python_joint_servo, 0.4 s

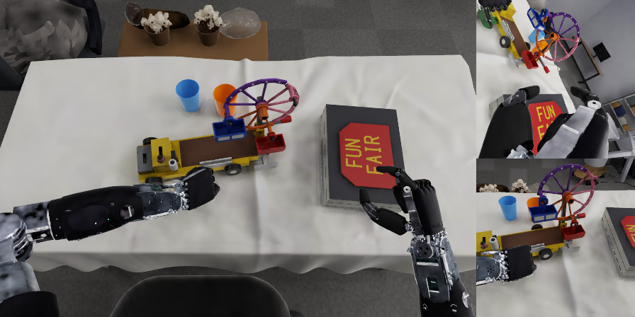R joints 10 -35 -11 -124 14 -5 3, 322 -283 201, 77 60 -22, 51 -38 77, 46, tips 28 7 146, 17 74 142, 2 26 75, -14 30 76, -32 34 79. L joints -70 46 -81 -97 -60 1 -32, 377 77 28, 49 10 -87, 17 -99 -1, 69, tips -16 2 143, -7 93 137, 6 33 70, 22 35 69, 39 39 69. Camera 112 -23 772, 42 0 -91, -1 -100 0
right.servo_j([0.168, -0.612, -0.197, -2.167, 0.238, -0.095, 0.053])
right.gripper.move(0.046)
right.move_thumb(0.028, 0.007, 0.146)
right.move_index(0.017, 0.074, 0.142)
right.move_middle(0.002, 0.026, 0.075)
right.move_ring(-0.014, 0.030, 0.076)
right.move_little(-0.032, 0.034, 0.079)
left.servo_j([-1.218, 0.795, -1.421, -1.691, -1.050, 0.016, -0.565])
left.gripper.move(0.069)
left.move_thumb(-0.016, 0.002, 0.143)
left.move_index(-0.007, 0.093, 0.137)
left.move_middle(0.006, 0.033, 0.070)
left.move_ring(0.022, 0.035, 0.069)
left.move_little(0.039, 0.039, 0.069)

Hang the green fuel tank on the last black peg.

right.gripper.move(0.050)
left.servo_j([-1.211, 0.799, -1.427, -1.727, -1.055, 0.036, -0.585])
left.gripper.move(0.023)
